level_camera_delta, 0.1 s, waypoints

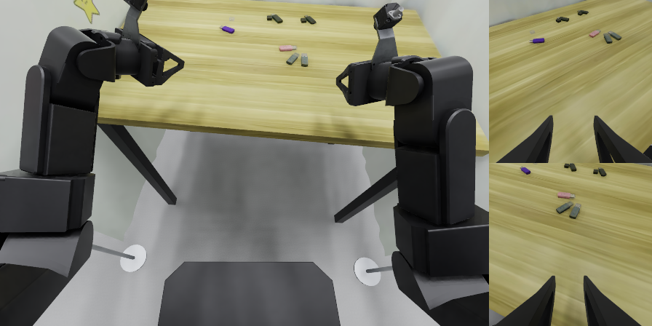R 211 296 365, -20 60 77, 97 -1 26, 30. L -149 288 413, 55 50 66, 77 0 -64, 42. Base. Camera 395, 1 87 50, 100 -1 0

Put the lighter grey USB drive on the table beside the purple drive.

R500500500500500500501 L500500500499499500499 B529505500
